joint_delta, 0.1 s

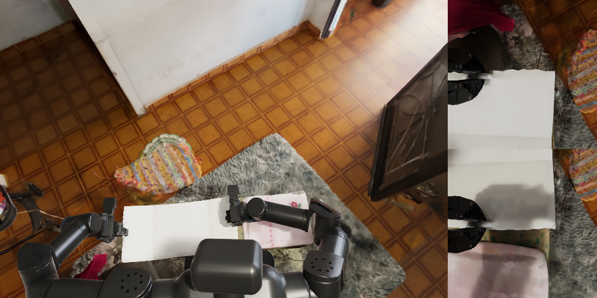R joints -41 -30 83 -98 -125 21 -75, 270 -42 60, 0 0 -100, 5 -100 0, 9. L joints -55 81 -97 -91 103 42 16, 242 489 65, 0 0 -100, 4 -100 0, 9. Camera 68 -5 1410, 40 0 -92, -5 -100 -2

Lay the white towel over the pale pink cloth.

R486481477427461487440491 L464554527434528554536491
